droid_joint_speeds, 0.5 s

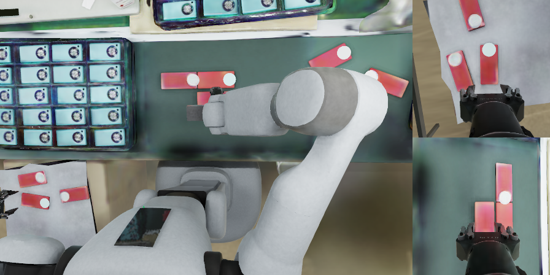R joints -140 -75 56 115 82 -23 12, 351 -95 171, 17 14 -97, 98 0 18, 54. L joints 89 -7 50 -50 6 -35 -14, -51 756 38, 0 -6 -100, -99 11 -1, 72. Camera 310 -189 1215, -8 12 -99, -1 -99 -12

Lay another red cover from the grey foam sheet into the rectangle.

[-0.06, 0.01, 0.04, -0.05, -0.03, -0.04, -0.02, 0.32, 0.01, 0.01, 0.00, -0.31, 0.01, 0.28, 0.01, 0.30]
